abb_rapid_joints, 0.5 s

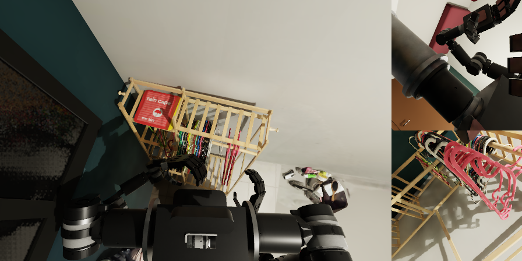R joints 72 -94 -102 -41 19 -103 39, 196 -230 136, 44 60 66, 89 -38 -25, 107, tips -33 87 166, 39 200 219, 35 227 195, 34 246 163. L joints 68 87 -31 -60 16 -69 -97, 199 78 296, -78 -14 61, -7 99 14, 82, tips -25 -97 159, -5 -181 188, -11 -204 163, -11 -221 133. Camera 74 8 1368, 37 2 -93, 3 -100 -1
T_ROB_R: MoveAbsJ [72.0,-93.6,-101.5,-40.8,19.5,-103.2,39.5], vmax, fine, tool0;
T_ROB_R: g_MoveTo 106.8;
T_ROB_R: Set_thumb [-33.2,86.7,165.8];
T_ROB_R: Set_index [38.7,200.1,219.1];
T_ROB_R: Set_middle [34.8,226.9,194.8];
T_ROB_R: Set_ring [34.2,245.8,163.4];
T_ROB_L: MoveAbsJ [68.0,86.9,-31.5,-60.1,15.9,-68.7,-97.4], vmax, fine, tool0;
T_ROB_L: g_MoveTo 81.5;
T_ROB_L: Set_thumb [-25.3,-96.9,158.6];
T_ROB_L: Set_index [-4.6,-181.2,187.8];
T_ROB_L: Set_middle [-10.5,-204.5,163.1];
T_ROB_L: Set_ring [-10.6,-221.4,132.6];

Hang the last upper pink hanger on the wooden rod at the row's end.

T_ROB_R: MoveAbsJ [71.2,-93.1,-101.5,-41.9,19.7,-102.9,39.6], vmax, fine, tool0;
T_ROB_R: g_MoveTo 111.8;
T_ROB_R: Set_thumb [-34.4,85.9,166.4];
T_ROB_R: Set_index [51.6,204.5,222.4];
T_ROB_R: Set_middle [48.0,231.9,198.1];
T_ROB_R: Set_ring [47.1,250.9,166.2];
T_ROB_L: g_MoveTo 80.8;
T_ROB_L: Set_thumb [-25.0,-97.2,158.3];
T_ROB_L: Set_index [-4.2,-181.7,188.2];
T_ROB_L: Set_middle [-11.0,-204.1,162.8];
T_ROB_L: Set_ring [-11.0,-221.0,132.4];
